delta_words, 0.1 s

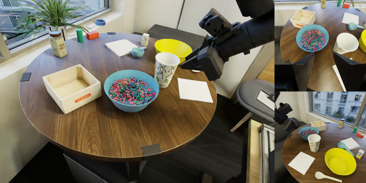R 156 215 370, -62 71 34, 46 -2 89, 43. Camera 397, 7 67 74, 100 -10 0

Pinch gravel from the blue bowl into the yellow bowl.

R left 48 down 31 near 5 tipnear 1 ccw 1 tipright 1 close 10
